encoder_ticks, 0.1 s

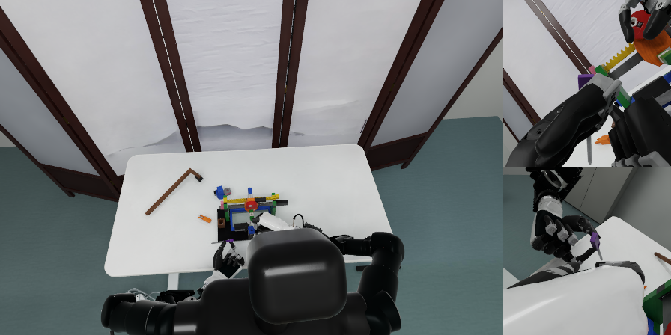R joints 53 -22 -7 82 -65 -31 26, 327 48 129, -36 87 -34, 79 48 39, 19, tips -18 142 184, -14 179 188, -25 143 149, -46 148 144, -68 151 138. L joints -16 34 1 -98 -52 -43 -20, 310 124 109, 92 11 38, 34 -72 -61, 15, tips 45 122 189, 45 178 194, 49 130 149, 69 134 140, 89 138 129. Camera -104 41 1182, 57 -2 -82, -4 -100 -1
2654,1793,1964,2984,1304,1697,2347,19,-18,142,184,-14,179,188,-25,143,149,-46,148,144,-68,151,138,1863,2431,2055,928,1457,1564,1824,15,45,122,189,45,178,194,49,130,149,69,134,140,89,138,129

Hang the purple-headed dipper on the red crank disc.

2591,1836,2009,2969,1303,1688,2347,26,-18,143,184,-14,178,188,-25,143,149,-46,148,144,-68,151,138,1863,2431,2055,928,1457,1564,1824,0,45,121,189,45,179,194,49,130,148,69,134,140,89,138,129
